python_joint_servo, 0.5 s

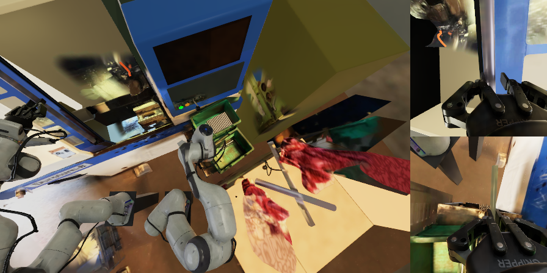R joints -130 53 110 -143 -34 105 60, 349 -326 215, -12 27 -95, 80 60 7, 12. L joints -1 -49 11 -146 6 168 1, 484 313 628, 94 9 -34, -9 100 0, 38. Camera 157 -420 1206, 28 0 -96, 0 -100 0
right.servo_j([-2.276, 0.920, 1.922, -2.498, -0.597, 1.836, 1.044])
right.gripper.move(0.012)
left.servo_j([-0.012, -0.850, 0.193, -2.540, 0.111, 2.925, 0.025])
left.gripper.move(0.038)

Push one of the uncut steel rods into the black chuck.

right.servo_j([-2.132, 0.848, 1.914, -2.552, -0.571, 1.971, 1.211])
right.gripper.move(0.000)
